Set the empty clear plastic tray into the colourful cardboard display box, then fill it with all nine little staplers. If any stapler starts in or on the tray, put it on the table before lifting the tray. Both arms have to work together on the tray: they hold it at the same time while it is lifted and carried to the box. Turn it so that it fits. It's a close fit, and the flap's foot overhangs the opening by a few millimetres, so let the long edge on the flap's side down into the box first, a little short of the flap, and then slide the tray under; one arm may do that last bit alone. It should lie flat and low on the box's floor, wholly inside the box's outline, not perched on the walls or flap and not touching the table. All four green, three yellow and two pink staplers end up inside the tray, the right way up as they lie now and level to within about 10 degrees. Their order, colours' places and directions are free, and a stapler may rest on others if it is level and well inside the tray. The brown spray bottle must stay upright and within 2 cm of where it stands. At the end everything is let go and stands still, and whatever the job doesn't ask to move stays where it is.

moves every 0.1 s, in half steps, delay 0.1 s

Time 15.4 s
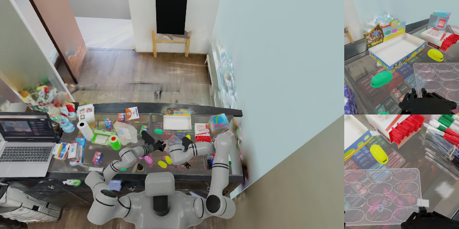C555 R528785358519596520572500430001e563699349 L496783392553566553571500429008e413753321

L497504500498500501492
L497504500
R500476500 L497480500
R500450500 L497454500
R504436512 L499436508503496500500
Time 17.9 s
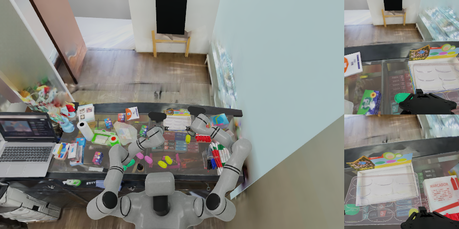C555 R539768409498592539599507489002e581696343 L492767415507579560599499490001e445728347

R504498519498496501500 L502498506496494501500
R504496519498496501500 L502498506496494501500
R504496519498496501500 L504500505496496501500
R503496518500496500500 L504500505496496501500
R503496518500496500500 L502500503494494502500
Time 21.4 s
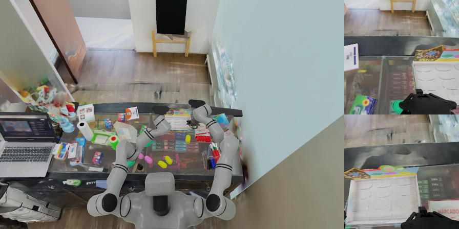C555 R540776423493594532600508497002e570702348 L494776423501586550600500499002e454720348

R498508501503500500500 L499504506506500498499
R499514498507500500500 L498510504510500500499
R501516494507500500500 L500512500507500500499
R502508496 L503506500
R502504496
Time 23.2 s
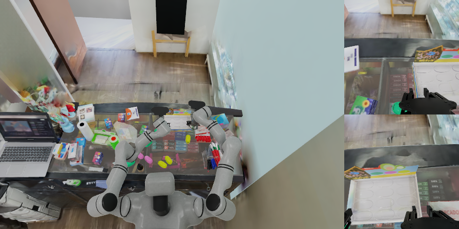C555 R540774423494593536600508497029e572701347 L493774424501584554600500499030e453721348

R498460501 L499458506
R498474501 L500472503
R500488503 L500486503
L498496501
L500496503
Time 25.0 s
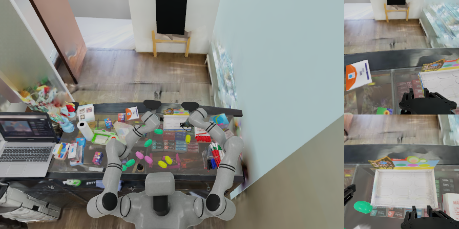C555 R525769414487592538599510511029e573699346 L481761427507582556599499489030e440718350

R444504464503486500500 L439470515503510500500
R440504465504484502500 L439472515503510500500
R439504463504482502500 L454478511503508498500
R441504464503484500500 L467486509503508498500
R440504465504484502500e483518507 L478494504503510500500
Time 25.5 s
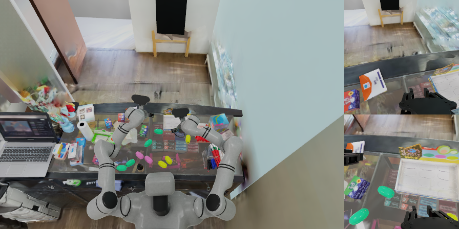C555 R511770405480590538596511524029e572700347 L469755430513581558598499478030e429717350

R439504463504484502500e483520507 L481494504504510499500
R442508461501484502500 L484494505503510498500
R440504462501484502500 L482496503502510499500
R436502463504484502500 L482496503502510499500
R436504463504484502500 L481498504502510499500
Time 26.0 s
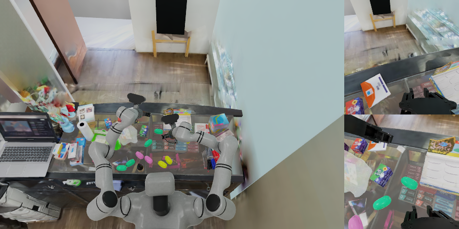C555 R495770396473589537592512537029e567703348 L466753431520579558595500468030e422718348

R437504461504484502500 L481500504503510498500
R440504462504484502500 L482502503503510498500
R437504461502484503500 L484506502503510500500
R437504461502484503500 L487510502503510500500
R437504461503484500500 L491510501
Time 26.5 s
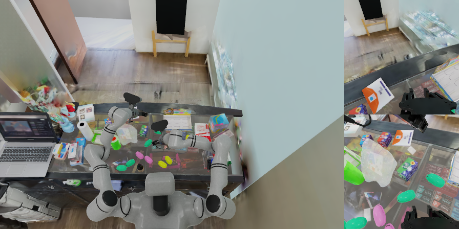C555 R479771386466587536585513550029e559704350 L462753432527577558591501458030e418719346

R439504460503484500500e458516503 L494506499
R437504461504484502500e460520502
R442506461504484502500
R461504474501490502500
R475504483501490502500
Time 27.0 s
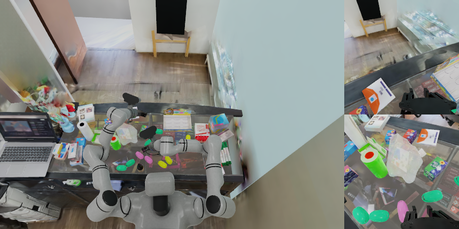C555 R465771377460586533578513561029e551707350 L462754432527577558591501458030e417720346

R478506486503486500500
R478506486504484502500
R482506489502486503500
R486506491501486502500
R487508489501486502500
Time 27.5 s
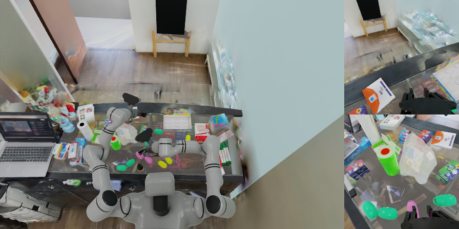C555 R460772375455584530569512572029e550709350 L462754432527577558591501458030e417720346

R489510491502486503500
R489512491502486503500
R494508495501492502500
R495508496501492502500
R494510495503490500500
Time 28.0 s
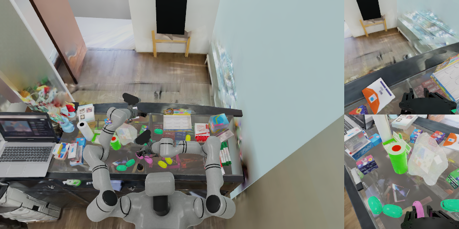C555 R457773373450582527560511579029e552711350 L462754432527577558591500458030e417720346

R496510495500492500500
R496510495501490502500
R496514498501490502500
R499514498501492502500
R499508498
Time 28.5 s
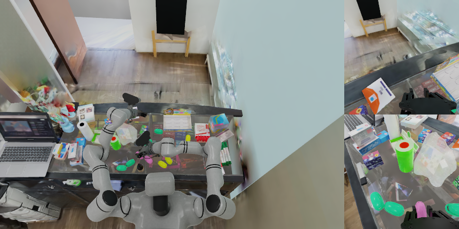C555 R456776372447581523553510584029e553713350 L462754432527577558591500458030e417720346

R502504499
hold
hold
hold
R501508502500502500512
R500512503500502500512
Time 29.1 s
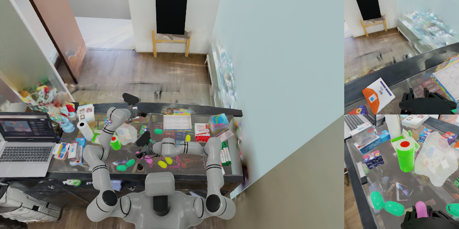C555 R456776372447581524553510584033e553714350 L462754432527577558591500458030e417720346

R498516501499500498508
R498516504
R500516503
R500514500
R500510500
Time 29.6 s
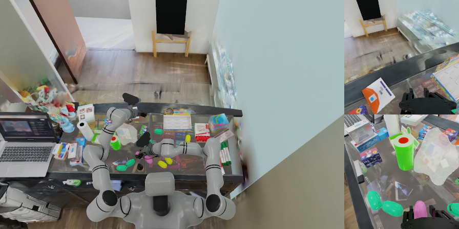C555 R456780373447582523553510584041e553715350 L462754432527577558591500458030e417720346

R500510500
R500512500
R500510500
R500504500
hold
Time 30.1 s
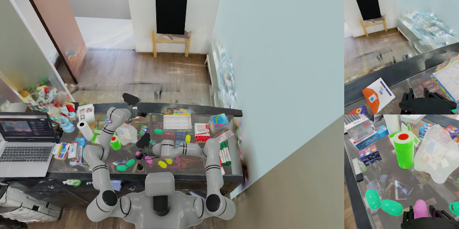C555 R456782373447582523553510584041e553717349 L462754432527577558591500458030e416720346

hold
hold
R500502500500502500470 L492506476499502498500
R500500500500502500470 L486512451497506500500
R502474499500502500482 L480518438496508501500
R502446503500506500490 L481516437496508501500
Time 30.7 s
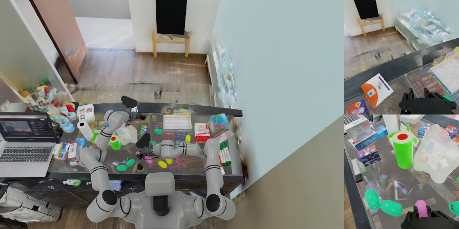C555 R456781372448582523554511583022e553715349 L460756424530578556589499454030e412723343

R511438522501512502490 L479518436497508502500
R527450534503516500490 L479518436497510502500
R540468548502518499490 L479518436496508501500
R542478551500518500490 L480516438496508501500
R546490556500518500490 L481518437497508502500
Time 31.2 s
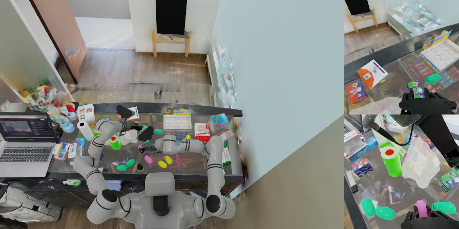C555 R463770381451582530564511576022e556710350 L456760407533580550585498447030e404729335

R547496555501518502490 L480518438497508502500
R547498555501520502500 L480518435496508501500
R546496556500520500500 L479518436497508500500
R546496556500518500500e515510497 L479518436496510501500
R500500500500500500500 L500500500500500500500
